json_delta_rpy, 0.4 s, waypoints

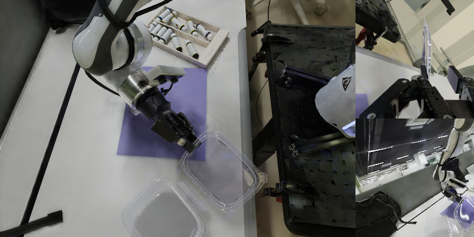R 407 155 138, -74 66 -14, 37 57 73, 36. Camera 422 350 668, 4 -44 -90, -100 -7 -1

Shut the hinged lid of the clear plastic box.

{"arm": {"position": {"x": 41.9, "y": 44.4, "z": 44.6}, "rotation": {"roll": -30.4, "pitch": 20.3, "yaw": -9.9}}}
